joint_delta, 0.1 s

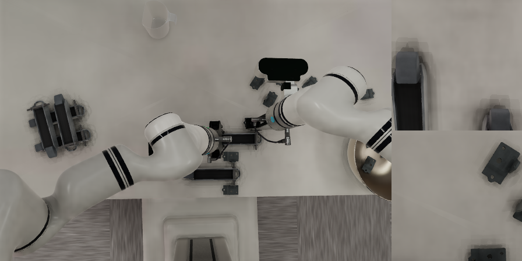R joints 58 97 -146 -55 -97 -64 -141, 321 -139 26, -10 11 -99, 0 -99 -11, 13. L joints -61 -115 141 58 113 55 31, 291 -47 22, 1 -31 -95, 100 0 0, 30. Camera 295 20 720, 3 0 -100, -2 -100 0

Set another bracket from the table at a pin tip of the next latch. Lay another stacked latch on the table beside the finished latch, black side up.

R502501496500498499505518 L500500500500500500500470
